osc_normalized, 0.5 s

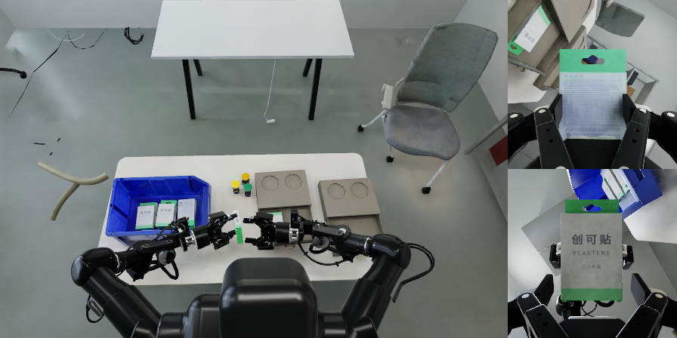R 323 26 256, 11 98 -15, -54 -7 -84, 87. L 356 55 234, 42 -89 -21, 54 6 84, 66. Camera 1 8 1275, 49 -2 -87, -1 -100 1

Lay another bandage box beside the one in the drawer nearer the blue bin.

[0.010, 0.085, -0.015, 0.001, -0.012, 0.005, -0.88, 0.000, 0.000, 0.000, 0.000, 0.000, 0.000, -0.43]
